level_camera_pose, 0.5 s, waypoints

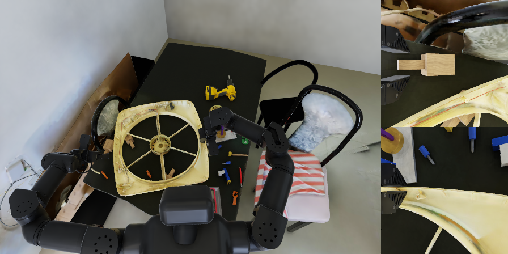R 65 1085 654, -1 96 29, -99 3 -14, 7. L -533 1144 599, 8 87 49, 99 0 -15, 39. Camera 1185, -1 82 57, 100 2 0
R516771414499596529401503486007 L367786400508587549599500485039

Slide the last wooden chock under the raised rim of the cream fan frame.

R516771414499596529401503486000 L367790401508587549599500485040
